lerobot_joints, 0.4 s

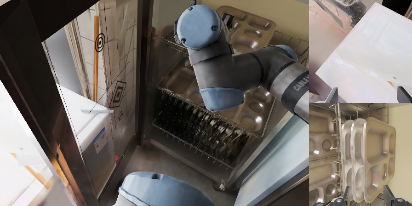R joints 107 -93 99 -135 -136 -48, 554 -198 662, 63 -56 -54, 40 -37 84, 52. L joints -23 -66 -103 -88 64 63, 373 537 612, 48 1 -88, 0 -100 -1, 87. Camera 26 119 1019, 64 -16 -75, -15 -98 8
{"right_j1.pos": 107.1, "right_j2.pos": -93.2, "right_j3.pos": 99.5, "right_j4.pos": -135.0, "right_j5.pos": -136.3, "right_j6.pos": -47.9, "right_grip.pos": 59, "left_j1.pos": -23.0, "left_j2.pos": -65.5, "left_j3.pos": -103.3, "left_j4.pos": -88.2, "left_j5.pos": 63.9, "left_j6.pos": 63.4, "left_grip.pos": 99}

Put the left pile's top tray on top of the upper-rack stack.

{"right_j1.pos": 107.8, "right_j2.pos": -93.6, "right_j3.pos": 99.4, "right_j4.pos": -134.1, "right_j5.pos": -137.0, "right_j6.pos": -47.4, "right_grip.pos": 59, "left_j1.pos": -23.0, "left_j2.pos": -65.5, "left_j3.pos": -103.3, "left_j4.pos": -88.2, "left_j5.pos": 63.9, "left_j6.pos": 63.4, "left_grip.pos": 99}
